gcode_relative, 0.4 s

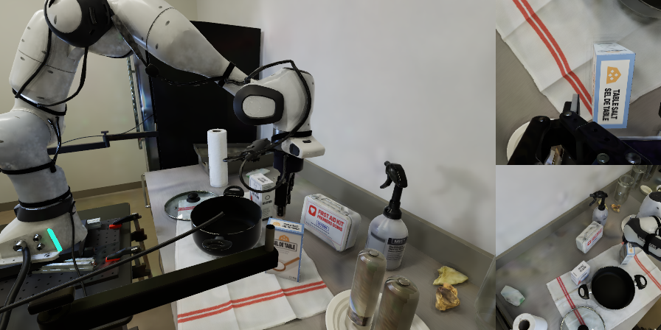R 579 -313 217, -5 -1 -100, 67 74 -4, 77. Camera 258 -797 564, 38 85 -36, 91 -41 0

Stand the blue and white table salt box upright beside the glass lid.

G91 G1 X0.0 Y-1.6 Z-9.3 A-0.3 B0.2 C-0.5 S77.2
